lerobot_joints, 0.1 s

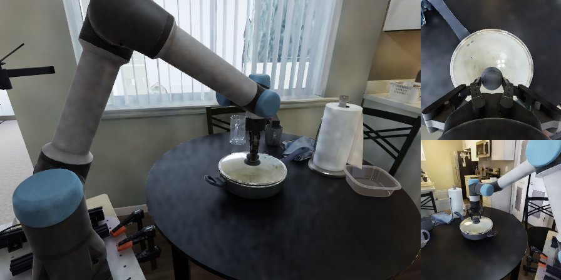R joints -187 -63 94 -121 -90 35, 641 58 132, -1 0 -100, -66 -75 0, 50. Camera 54 -505 533, 52 76 -39, 82 -57 0
{"j1.pos": -186.9, "j2.pos": -62.6, "j3.pos": 93.8, "j4.pos": -121.0, "j5.pos": -89.9, "j6.pos": 34.6, "grip.pos": 59}

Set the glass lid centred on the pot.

{"j1.pos": -187.0, "j2.pos": -62.4, "j3.pos": 94.0, "j4.pos": -121.4, "j5.pos": -89.8, "j6.pos": 34.6, "grip.pos": 12}
